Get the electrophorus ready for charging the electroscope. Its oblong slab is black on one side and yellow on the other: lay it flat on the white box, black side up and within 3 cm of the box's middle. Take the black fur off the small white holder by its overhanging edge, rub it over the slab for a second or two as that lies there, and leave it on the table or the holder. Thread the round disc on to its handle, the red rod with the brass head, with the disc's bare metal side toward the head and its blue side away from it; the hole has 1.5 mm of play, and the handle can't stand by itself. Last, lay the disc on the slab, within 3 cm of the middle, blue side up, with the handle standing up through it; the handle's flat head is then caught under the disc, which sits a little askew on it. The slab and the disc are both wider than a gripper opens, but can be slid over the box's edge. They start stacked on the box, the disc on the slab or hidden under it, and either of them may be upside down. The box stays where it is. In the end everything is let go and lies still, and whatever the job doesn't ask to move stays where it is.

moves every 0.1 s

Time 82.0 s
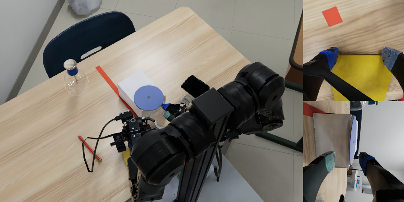C559 R509766403417515554487401508035e589718371 L484786377494598517593500536066e496724316

L508507472495503499500
L508507472495502499500
L507507472495502498500
L506506474495501498500
L505507476495500499500
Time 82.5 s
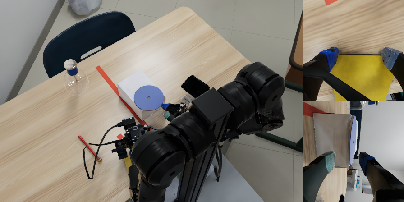C559 R509766403417515554487401508035e589718371 L485786370494598518595500532066e497724309

L505507478495500499500
L505507479495500498500e496497489
L505507478495500498500e496497489
L504507480494500499500
L504507481494500499500
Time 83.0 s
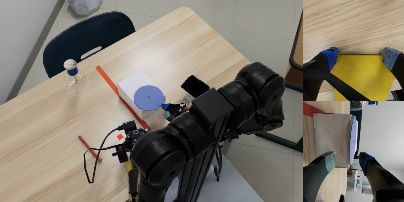C559 R509766403417515554487401508035e589718371 L486786368494598518595500533066e497723306

L505506481494500498500
L504506482495500498500
L504507484495500499500
L503507486495500499500
L503506486495500498500
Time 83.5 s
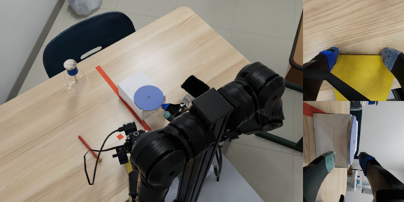C559 R509766403417515554487401508035e589718371 L486786366494598518595500532066e497723304

L504507486495500498500
L503507486495500498500
L503506486495500498500
L504507486495500498500
L504507486495500499500
L503507486495500499500
L504506486495500498500
L503506486495500498500
L503507486494500498500
L504507482495500498500
L505506478495500499500
L504506480495499499500
L503506486495499498500
L500499497495500498500
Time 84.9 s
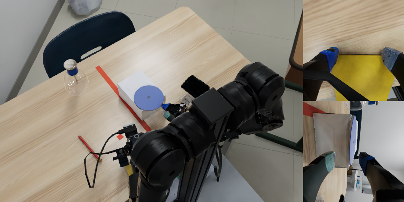C559 R509766403417515554487401508035e589718371 L487786364494598517595500533066e496722302

L497492505495500498500
L492485505498503501500
L487479504503505504500
L485477500505511507500
L485479495505516510500
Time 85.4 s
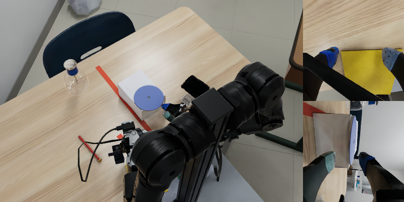C559 R509766403417515554487401508035e589718371 L483779362492599515597505523066e493721300

L487481490505517512500
L491482487505517512500
L497486483504517512496
L501489480504517511500
L507494478504518510494
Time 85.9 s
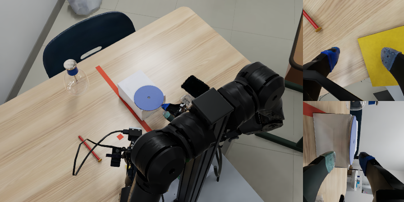C559 R509766403417515554487401508035e589718371 L480773354477594527597525496062e488713288

L508496477504518511495
L511498476504517510494
L511498477504517510500
L511499477503517510494
L512498478503517509495
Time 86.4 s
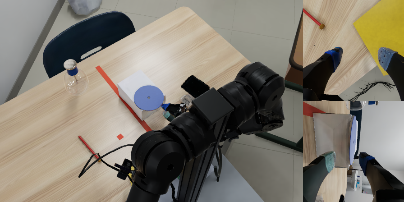C559 R509766403417515554487401508035e589718371 L484772344469585542585545472053e485701277

L511498478503516509494
L510500476503516510500
L511501476503516510500
L512501476503516510500
L512500477503516510500
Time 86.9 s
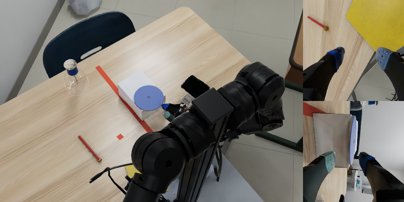C559 R509766403417515554487401508035e589718371 L488771334466576555567561457049e484694273

L512500477503515509500
L513503480503515509500
L514507481503515510500e517499493
L515512488503514510500e524506494
L516516492503512510500
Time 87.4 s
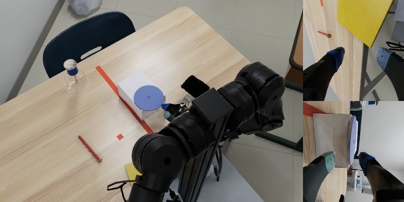C559 R509766403417515554487401508035e589718371 L495774324470566569537575445049e489693270

L514517500504511509500
L510516505504510507500
L508512509504508506500
L504506508503505503500e511509503
L503505508502502501500
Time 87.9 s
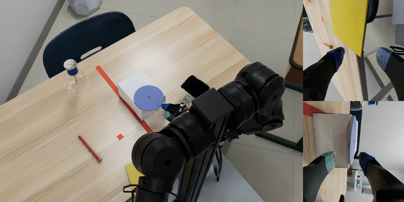C559 R509766403417515554487401508035e589718371 L499780324474560575522580444049e496699272

L502505506
L505506505502501501500
L504505507503501501500
L503506507
L504506508502501501500
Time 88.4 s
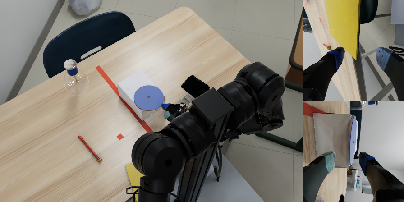C559 R509766403417515554487401508035e589718371 L500783323473560575520580444049e499701273

L503503507
L502501506
L500499506
L500499505
L500499505
L500499505
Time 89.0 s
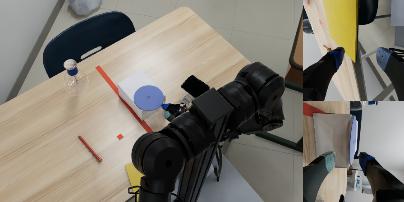C559 R509766403417515554487401508035e589718371 L501784324473559576519581444049e500702274

L500499504
L500499503
L500500502
hold
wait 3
L499502508
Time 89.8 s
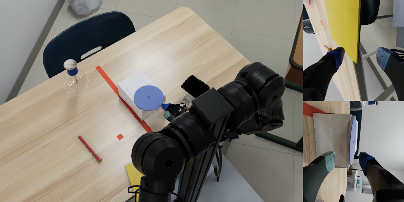C559 R509766403417515554487401508035e589718371 L500784325473558577519581445049e500703274

L499504514501500500500
L497503516
L497503513501500501500
L498502507
L498502506502500500494
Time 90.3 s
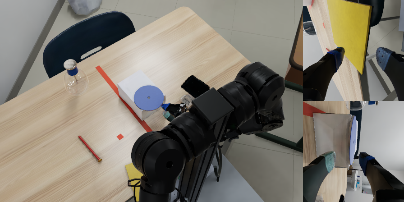C559 R509766403417515554487401508035e589718371 L500785331473556578518583447048e500705276

L498502505502500501494
L497503506
L497502506502499501500
L497502506501500501493
L497502505500500500493
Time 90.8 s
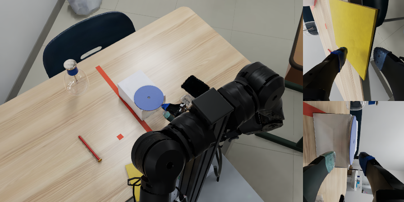C559 R509766403417515554487401508035e589718371 L499786334472554580517584449039e501707278

L498501503500500500460
L498501501499500500463
L499501500499500500478
L499503498498500500485
L499503497498500500485
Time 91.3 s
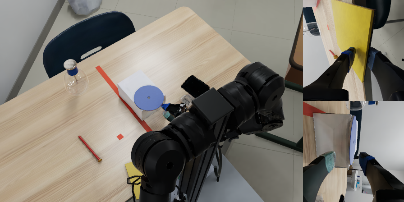C559 R509766403417515554487401508035e589718371 L499785336473552581517585451016e500707278

L499503497498500500485
L500503497
L500503498
L499503498
L499503497
L500503497
L500503497
L500502497
L500502497
L500502497
L500502498
L499502498
L499502498
L500502498
L500496499
L499489499
L499483501
L500478503
L499475505
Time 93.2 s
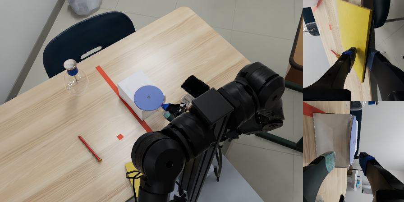C559 R509766403417515554487401508035e589718371 L499781336473555579518583448013e498704275

L499474507503500500488
L498475508503500501490
L498475511504500501491
L497476513505500500492
L497478513505500500492e488494499
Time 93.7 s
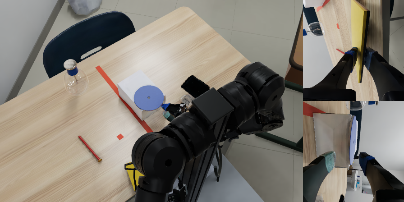C559 R509766403417515554487401508035e589718371 L497773339472557578518582446007e495699272

L493474520508501502493e487496500
L490469527512502503494
L482470532515502503495
L476472533516501503495
L471475534516501504495
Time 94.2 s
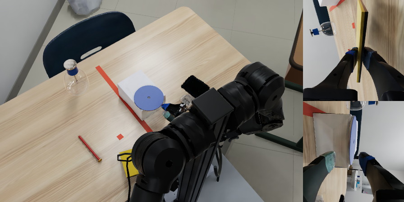C559 R509766403417515554487401508035e589718371 L491766348473548583514588454006e489699273

L471476534516502504495
L473477531515501504495
L476480526514501504495
L482481523513501503495
L488484516509501503495
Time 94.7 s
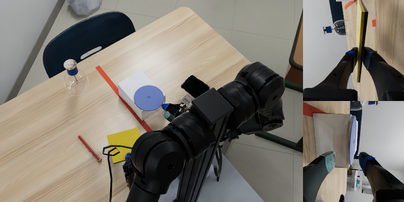C559 R509766403417515554487401508035e589718371 L480761358473536589511593466006e485702277

L491484514509501503495
L491484513509501502495
L490484514509501502495
L492484513509501502495e505504501
L493484511509501502495e507504500
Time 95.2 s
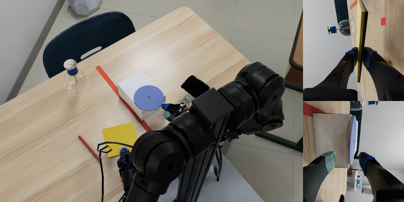C559 R509766403417515554487401508035e589718371 L476760362474531591508595470006e485703278

L494486510508499502495
L497487509508500501495
L495486510508501501495
L496485510508501502495
L498485508507501502495
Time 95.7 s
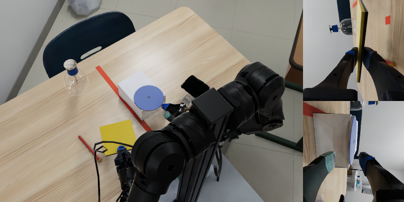C559 R509766403417515554487401508035e589718371 L474759363474529592508596472006e485704279

L499486506507500502495
L500487506506500502495
L500487506506501502495
L500487506506501502495
L500490504505500501495
L500493503503500501495
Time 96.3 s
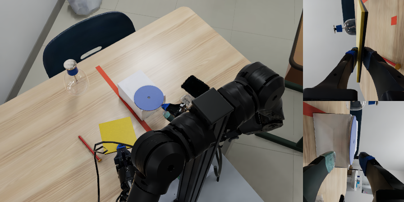C559 R509766403417515554487401508035e589718371 L474757364473525593507597476006e485704279

L501496502
L501498501
hold
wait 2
R498501508 L500500500506495481495
R496501516 L500500500511491462495
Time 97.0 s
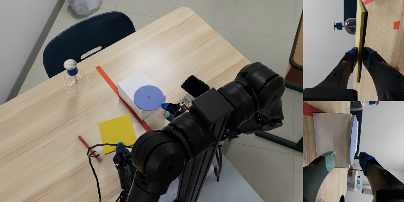C559 R509766405417515553488401508035e588718372 L474756365473523593526595484006e486704279

R490500517 L499501500512489457495
R486500515 L499501499511489457495e513502496
R489500508500500500465 L499501499512489457495e519504495
R496500503500500500465 L499500498513487456495
R500501501500500500480 L502502498512488455495
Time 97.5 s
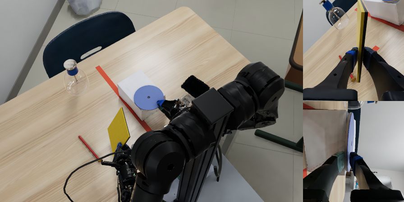C559 R504765409417513553489401507006e585719374 L474756365474525593588546512006e490705278

R500502501500500499495 L499501498512488456495
R501503500500500499495 L499500498513488457495
R500502500500500499495e500501493 L500500499513488457495
R500491500e508498494 L500501498512488456495
R502480500 L499500498512488456495
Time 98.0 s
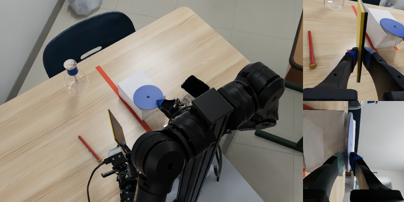C559 R504764409417515553487401508005e586718374 L474756365475525593588465533006e494706278

R503468501500495502495 L499500498511488459495
R504461503502489505496 L499500499511489463495e511502500
R502464505503489505496 L501499500509492472495
R502464505503490505496 L500499500509492472495
R502459503503488506496e518483510 L501499499510491466495
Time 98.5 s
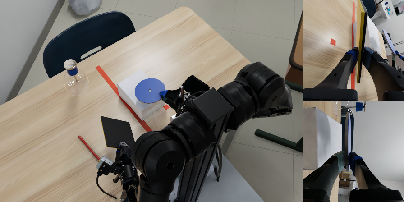C559 R506750410409513539489401507004e596711380 L474756365475526593544417535006e499707278

R501463504504489506496e514486507 L499499499508492473495
R502463505504490505496 L499498500509493473495
R503461503503488505496 L500497501511491467495e604525548
R503464503504490505496 L496497498510486471495
R502463503504490505496 L507494510508489480495
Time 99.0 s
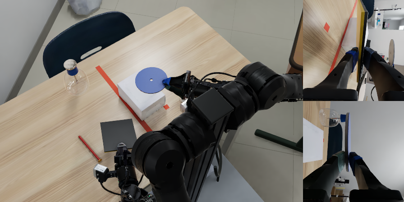C559 R508735412403507523493400504004e602703385 L474757365477529593500404529006e520712287

R501462502503489506496 L513487523507492489495
R501463504504489506496e506488506 L516483528505499498495e518501517
R500476502504493504496e503496500 L507488517503499501495e508500508
R500487502503498503496 L505491513
R500494499 L506492513
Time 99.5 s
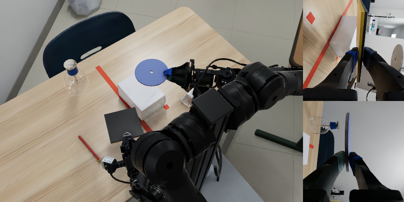C559 R509726413401503512498400501004e605699388 L479753373475527593493404526006e528713294

R499494499 L507491514
R499494500 L506492513e491501492
R499494499 L504493510e487501489
R500495499 L505494507
R500497499e500504494 L503495506
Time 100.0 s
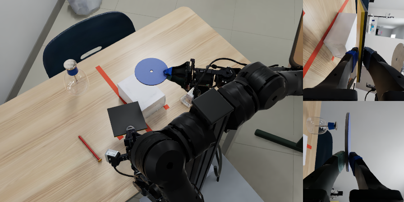C559 R509724413401501512499400500004e605699388 L481751377474527593492404525006e526713293

Re500505493 L504494508
L504494508e492501496
L502494507e490501494
L502495504
L499496501
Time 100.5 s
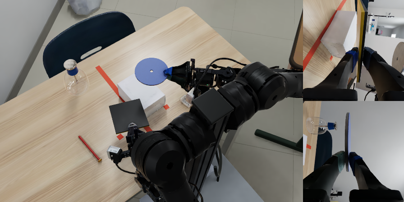C559 R509724413401501511499400500004e605699386 L483751380474527593493404526006e525713292

L500496502
L500497501
L500497501
L500497501
hold
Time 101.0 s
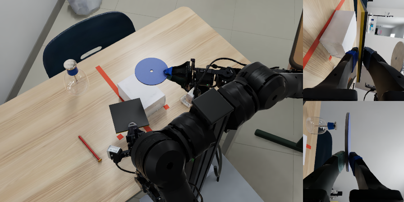C559 R509724413401501512499400500004e605699386 L483750380474525593493403524006e524714292

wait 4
R506496505 L503499515
R512492509 L507499529499501499495
R514491511 L509499534
R514491510 L508499534499501500495e490512518
R514491510 L509500536498501499495e486513519
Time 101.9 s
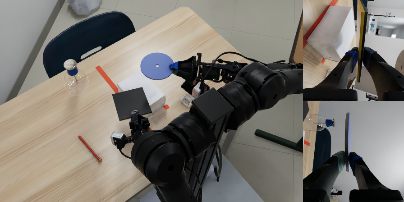C559 R514721416401500511500400501004e607695388 L485749391474527593492404526006e523717298

R513491511e507490498 L510498535
R508495506e504498495 L507499534499501501495
R503498504 L509500536498501500495
R501500502 L510498535e488508525
L508507532499501499495e484508524
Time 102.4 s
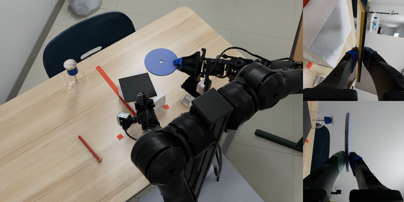C559 R517719418401501511499400500004e609693387 L490749410477529593492404528006e518722310

L508518530498502500495
L504517520
Re500506493 L503510510
Re500507492 L502508504
L502508500492501498523
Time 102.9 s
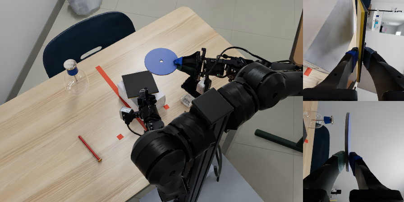C559 R517718419401500511500400500004e609694385 L491756415478533592493406533009e515724317

L502504499485501496523
L502499499486500496516
L503504497485500496500
L503509494483500496500
L502507495483500496500
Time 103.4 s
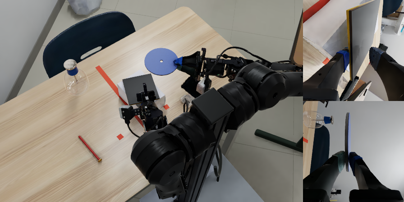C559 R517718419401500511499400500004e609694385 L492760413481558579487419557027e513724319

Re500506494 L502504495491500497500
Re500506494 L502500495
L504503487
L506505481
L508507474e515496479
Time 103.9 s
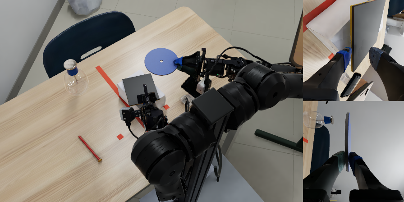C559 R517718419401500511500400500004e609696384 L493760410482563575484423561027e513724317

L509509469e517495474
L494510471492505501500
L481507478487511503500
L465500485488512507500
L463497488489513508500
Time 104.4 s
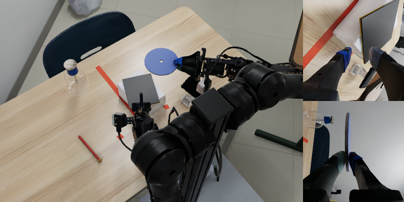C559 R517718419401501511499400500004e609696384 L487761398491573568500432573027e509724311

Re500504495 L465499487487512506500
Re499504495 L469498488488510504500
L468496489489511505500
L464498486487511506500
L462500485487511507505
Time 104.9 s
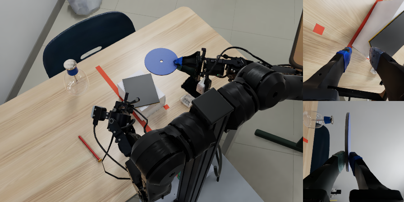C559 R517718419401500511499400500004e609697383 L475760393499583555521446581027e501725317

L462500486487511507505
L462502485486512507500
L463503485487512506500e470491510
L463507485487511506500e477491511
L467511486487510505500
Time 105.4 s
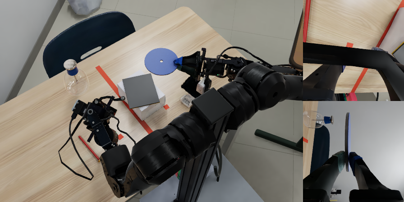C559 R517718419401501511499400500004e609697383 L458761387501593535548469582032e483721321

L468515486487511506500
L470517486487511506500
L481511490491505503500
L483510492492504502500
L483513492492507503500
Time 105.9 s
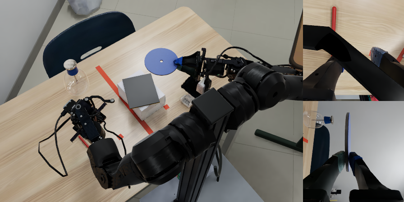C559 R517718419401501511499400500004e608697383 L448767383499598520564485575032e475716325

L483514490491505503500e486490506
L489508493494502502500e489492502
L489506493495502502500
L489506494496503502500
L491507493495502501500
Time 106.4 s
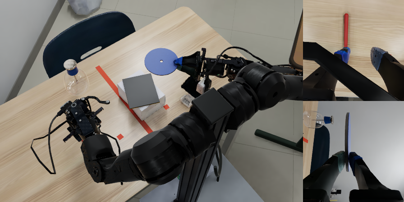C559 R517718419401501511499400500004e608697382 L443771381497599513571493570032e471713327

L492507494495502501500
Re499503496 L492507495496502502500
Re499504496 L493506495496501502500
L494506494496501501500
L496505496497501501500
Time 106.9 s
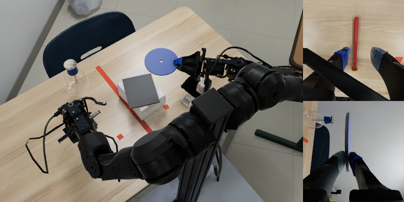C559 R517718419401501511499400500004e608698382 L439773379495600508574499567032e470712329

L498504497
L500503498e497497500
L501503498
L499502497
L497502495
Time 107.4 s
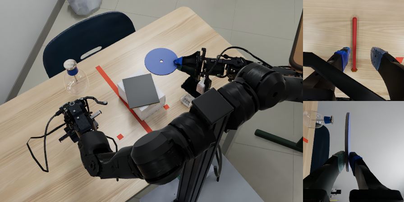C559 R517718419401501511499400500004e608698382 L440774379494600507575500566032e469711329

L499502497
L500501498
hold
hold
hold
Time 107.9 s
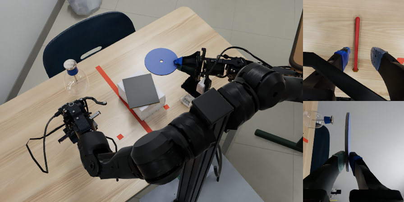C559 R517718419401501511499400500004e608698382 L439774378494600506574500567032e469711330

hold
L500515498
L498530496500501500500
L501531494
L505520499
L503512504
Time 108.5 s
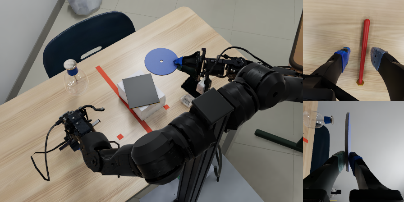C559 R517718419401501511499400500004e608698382 L438785376494600506574500567032e471711333

L502509504500501500495
L502507503500501499495
L501503503500501500470
L502502501500501500473
L503502499499501500487
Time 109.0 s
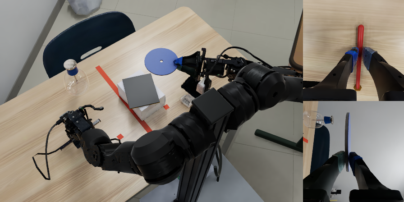C559 R517718419401501511499400500004e608698382 L438786377494600507574500567007e471710335

L502502498499501500494
L502502499499501500494
L502502499499501500494
L504487497
L506472496
L502469502509504502494
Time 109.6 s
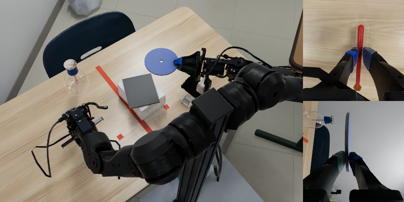C559 R517718419401501511499400500004e608698382 L440780377495600507576500565007e471712330

L499473504516507503494
L501478500517508503494
L502478501517508504494
L502477502517508504494
L503477502517509503494
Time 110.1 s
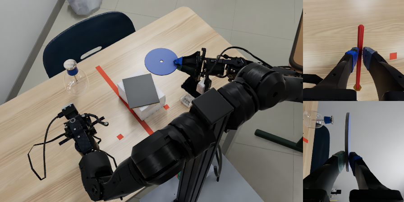C559 R517718419401501511499400500004e608698382 L442768380493592537585486551007e471714313

L502476502517508504494
L502476502517508504494
L504476503517509503494
L503477503517508503494
L504477505518508504494
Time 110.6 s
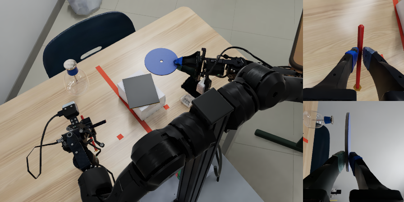C559 R517718419401501511499400500004e608698382 L444756383495576565593479531007e473712302

L507477506517508503494
L510479507517508503494
L511479509518508503494
L513483510517509503494
L513484512517508504494
